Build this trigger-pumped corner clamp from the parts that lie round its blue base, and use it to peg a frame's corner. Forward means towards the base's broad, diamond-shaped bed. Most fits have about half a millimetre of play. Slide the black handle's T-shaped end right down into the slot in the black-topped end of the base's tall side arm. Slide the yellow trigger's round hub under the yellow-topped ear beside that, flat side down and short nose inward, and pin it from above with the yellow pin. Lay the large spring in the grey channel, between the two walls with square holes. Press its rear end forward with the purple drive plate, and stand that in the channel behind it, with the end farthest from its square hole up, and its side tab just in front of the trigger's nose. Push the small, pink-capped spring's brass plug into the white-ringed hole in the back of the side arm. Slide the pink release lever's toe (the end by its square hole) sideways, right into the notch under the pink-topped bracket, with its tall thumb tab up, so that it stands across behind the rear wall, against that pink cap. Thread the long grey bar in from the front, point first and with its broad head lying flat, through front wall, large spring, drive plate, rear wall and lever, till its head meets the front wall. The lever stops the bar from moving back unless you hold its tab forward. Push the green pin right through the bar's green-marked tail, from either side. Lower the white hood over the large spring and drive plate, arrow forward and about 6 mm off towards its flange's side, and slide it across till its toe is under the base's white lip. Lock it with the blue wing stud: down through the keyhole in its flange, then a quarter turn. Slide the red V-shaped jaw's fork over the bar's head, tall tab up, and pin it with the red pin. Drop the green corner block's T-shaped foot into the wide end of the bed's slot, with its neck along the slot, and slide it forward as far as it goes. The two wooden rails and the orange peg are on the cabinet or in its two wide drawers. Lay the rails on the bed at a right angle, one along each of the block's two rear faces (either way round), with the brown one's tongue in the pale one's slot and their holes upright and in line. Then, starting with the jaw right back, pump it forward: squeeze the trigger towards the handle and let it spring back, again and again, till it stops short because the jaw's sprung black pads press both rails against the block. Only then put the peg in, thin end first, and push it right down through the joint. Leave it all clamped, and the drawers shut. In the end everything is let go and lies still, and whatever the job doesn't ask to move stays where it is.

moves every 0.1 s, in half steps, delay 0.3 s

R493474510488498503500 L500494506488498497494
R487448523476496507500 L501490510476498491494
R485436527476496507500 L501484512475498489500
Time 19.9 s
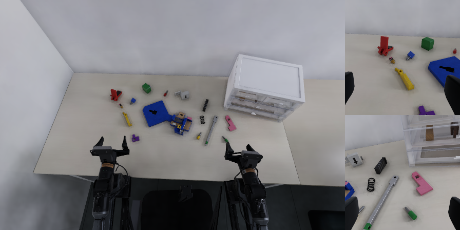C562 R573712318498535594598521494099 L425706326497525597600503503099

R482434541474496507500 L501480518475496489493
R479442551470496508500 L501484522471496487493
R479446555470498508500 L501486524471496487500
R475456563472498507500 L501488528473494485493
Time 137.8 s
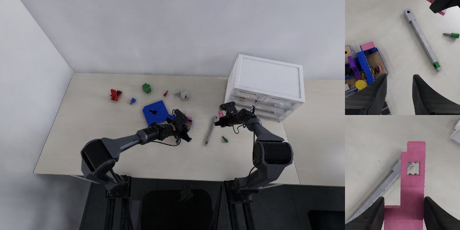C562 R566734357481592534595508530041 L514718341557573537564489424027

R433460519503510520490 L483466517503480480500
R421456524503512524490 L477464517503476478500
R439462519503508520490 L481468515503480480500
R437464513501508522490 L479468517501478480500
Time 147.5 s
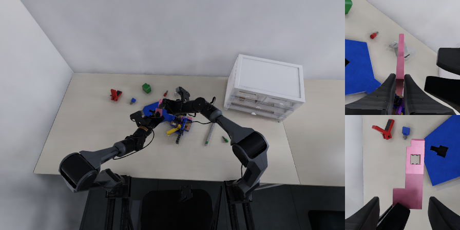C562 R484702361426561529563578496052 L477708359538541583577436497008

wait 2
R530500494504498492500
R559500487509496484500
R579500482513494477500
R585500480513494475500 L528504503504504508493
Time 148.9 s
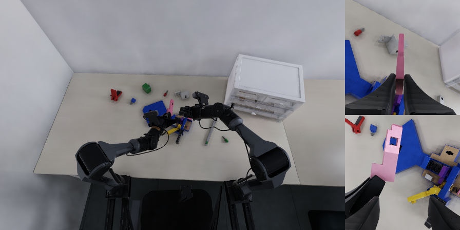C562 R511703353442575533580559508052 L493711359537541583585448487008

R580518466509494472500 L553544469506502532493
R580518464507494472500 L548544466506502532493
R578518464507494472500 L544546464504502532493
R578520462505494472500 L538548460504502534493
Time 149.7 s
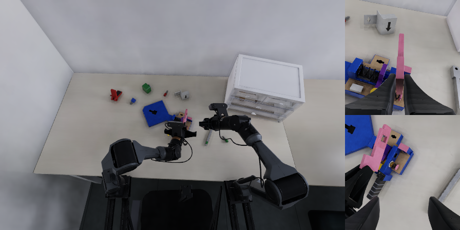C562 R539708341464586536593533515052 L511725350528547584596480479008

R570522460501496474500 L509552472501500518493
R549516473501496480500 L505538482501500514493
R541514476501496484500 L501520490502500508493
R535512478501498486500 L500508496
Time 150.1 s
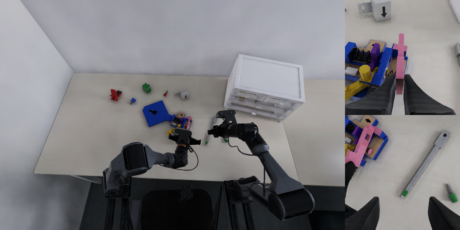C562 R550710334475589537597520517052 L515731344523549584597494477008

R535512480499498486500 L498504496
R529510483499498488500 L500504496
R523508487499498490500 L500506496
R519506489500498492500 L500504498
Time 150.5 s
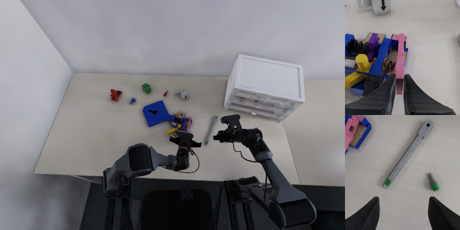C562 R558713329484591537598509518052 L516736342521550584597498477008

R518506491500498492500
R516506491500498492500
R516506491500496492500
R516506491500498494500
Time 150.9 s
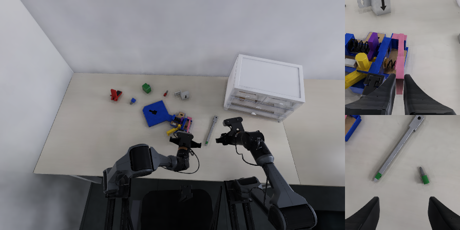C562 R562714327489592537598505518052 L516736342520550584597499477008

R510506494
R506504498
hold
hold
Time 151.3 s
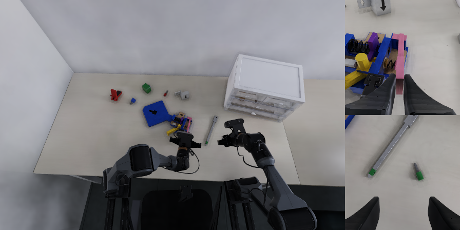C562 R565714325492592537598501518052 L516736342520550584597499477008

hold
hold
L500512498
L502520498
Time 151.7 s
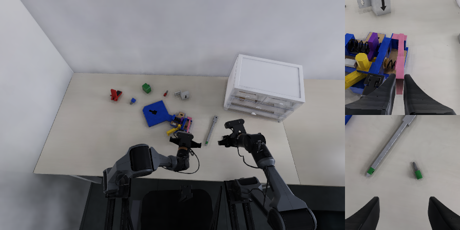C562 R565715324492593537598501518052 L516736342520550584597499477008

L502520498
L504516500
L500518502
L500516502
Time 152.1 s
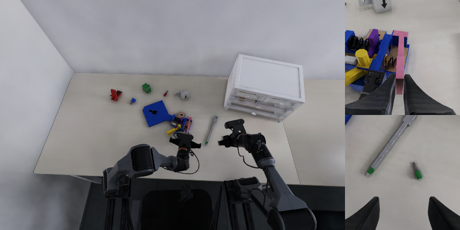C562 R565715324492593537598501519052 L515738342520550584597500477008

L496510506
L491506510
L490504508
L490504506
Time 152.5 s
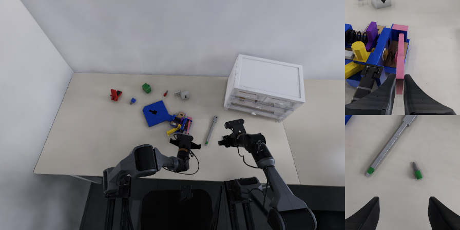C562 R565715324492593537598501519052 L516741342520550584597500477008

L492504504
L492504504
L492504504
L492504504
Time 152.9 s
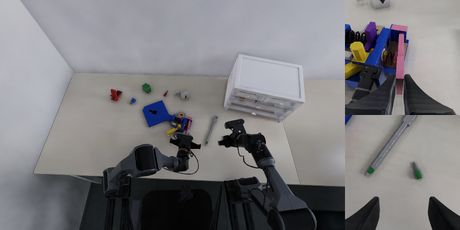C562 R565715324492593537598501519052 L516741342521550584597499477008

L492504502
L496502502
L496502502
L496502500
hold
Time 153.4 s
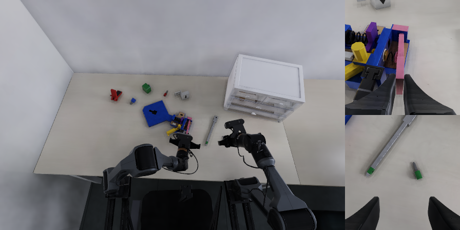C562 R565715324492593537598501519052 L515741342521550584597499476008

hold
L496502500
L496502502
L496504502
L494504502
L496502502
L496502502
L496502502
L496502502
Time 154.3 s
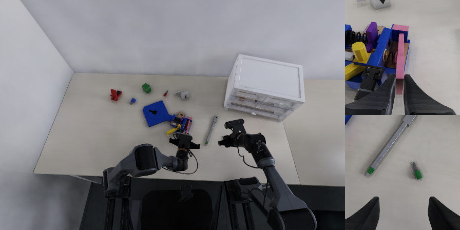C562 R565715324492593537598501519052 L515741342521549584597499476008

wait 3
L500502502
L502500504
L502500504
L504500506
L506500508
L506498508500498500493
L509498512
L511498515
L511498515
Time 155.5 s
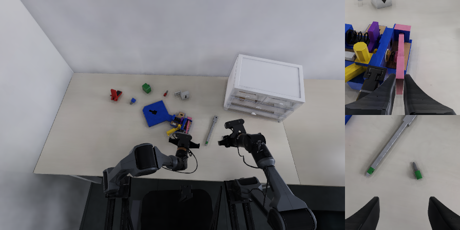C562 R565715324492593537598501519052 L514742343521550584597499476008

L508498510
L506498506
L506498506
L506498506
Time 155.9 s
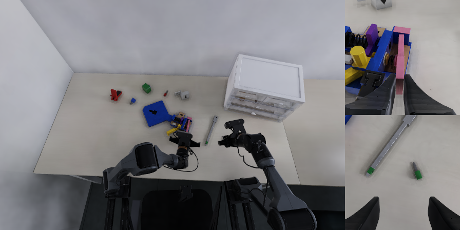C562 R565715324492593537598501519052 L515742345520550584597499477008

L506498506
L500500500
hold
hold
hold
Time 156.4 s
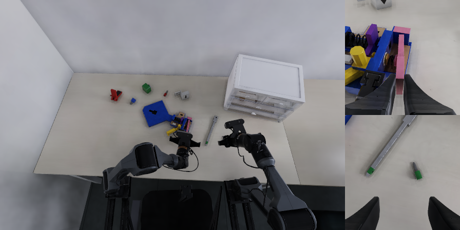C562 R565715325492593537598501519052 L515742345520550584597499477008

L500500500500500500514
L500500500500500500509
L500500500500500500506
L504500498
L504500496
L504500496
L504498496
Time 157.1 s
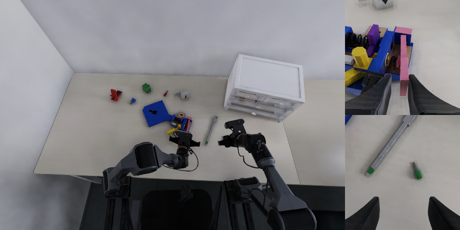C562 R565715325492593537598501519052 L515742345520550584598499478017

L504498496
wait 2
L497488480
L492476458
L474454459500502498500
L456438468498502494500
L463448484498502494500
R473504515504498508500 L484458505493508488500
R448508533509498518500 L503468520487512485500
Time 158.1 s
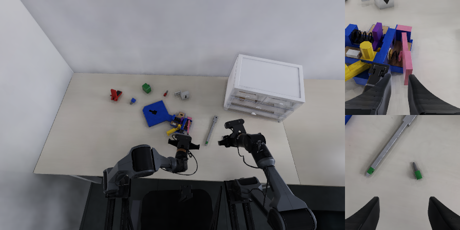C562 R565715325492593537598501519052 L514739341520551584598499478017

R428508544511498525500 L512468529483516481500
R442508533507500522500 L513476521487514485500
R440508533507502524500 L507470520487516483500
R432510536509504526500 L499464524485518483500
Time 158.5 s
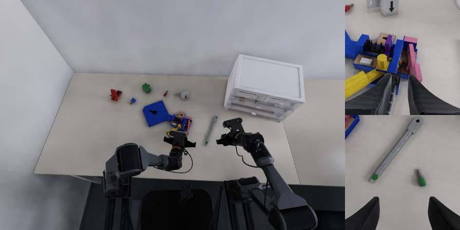C562 R561715328488591541598503521052 L509731341524552582597492476017

R422512544512506529500 L495456528481522479500
R441508531507506524500 L499466520487518485500
R444510533507510524500 L483464513485520489500
R438514537509512526500 L465458512484522493500
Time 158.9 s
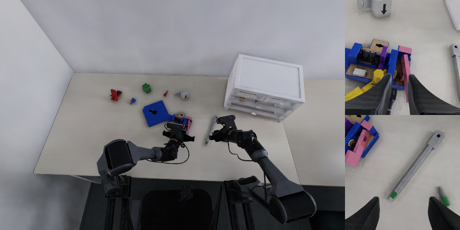C562 R551717334478587544597514522052 L509726347535556576594480471017

R432518541509514526500 L453452514482524493500
R440522543511520523500 L438458507484520499500
R450524541511524519500 L430468496484518505500
R458528538511526517500 L421476490484518509500
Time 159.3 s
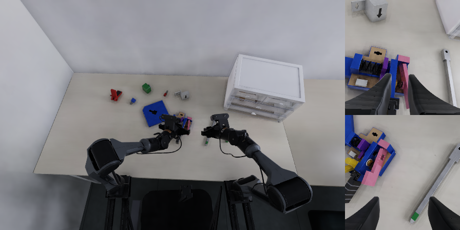C562 R541720341469581550595526517052 L505720351545559567589471466017

R471520527507522514500 L445484487488514507500
R483522523506522510500 L443490483488510509500
R491528520506526506500 L435494477489508515500
R493536520508530504500 L417496476487504519500
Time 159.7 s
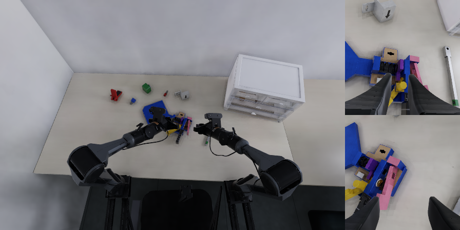C562 R534724347468575557594533510052 L494714353549563560587468462017

R497526514506522500500 L435500479489502515500
R506524510506522498500 L433504477489502517500
R512528507508522494500 L427504474489500517500
R518534507510526492500 L414506470487498521500
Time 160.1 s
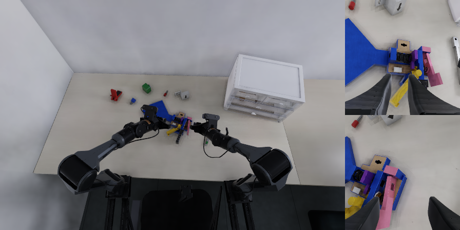C562 R531729351473572564593536499052 L484712351548569554587470461017

R514526503508520494500 L435506475491500516500
R520522499508520492500 L434506471489498517500
R524520497507522490500 L426506468487494519500
R530524494509526486500 L414508462485492521500
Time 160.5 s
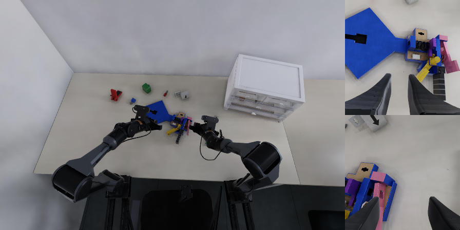C562 R533734353485569571594532488052 L471712348540576551590476464017

R526518495505520490500 L434508469489494517500
R530516492507518486500 L434508467489494517500
R531514488507516484500 L428508462487490519500
R537514486509518480500 L416508456485488521500
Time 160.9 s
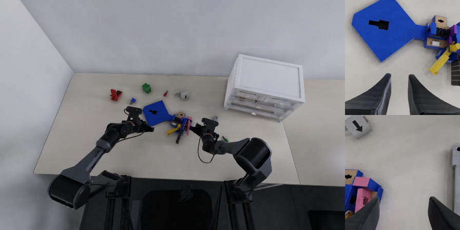C562 R537738353498566575593528478052 L459713344531582548593483468017

R529510488507514484500 L434508463487490517500
R529506488507514484500 L438508463487490517500
R529504486507514484500 L440506463487490517500
R529504484507512484500 L440506461489488517500
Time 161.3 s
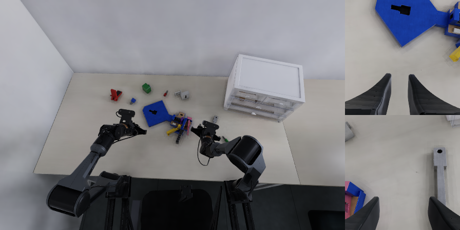C562 R542740352511562578593521470052 L448714340521587544596489474017

R527502487507510486500 L446506463489490515500
R521502489505508488500 L454506468491490512500
R516500491504508492500 L465504474493494510500
R515506489503506490482 L477502481494496506500
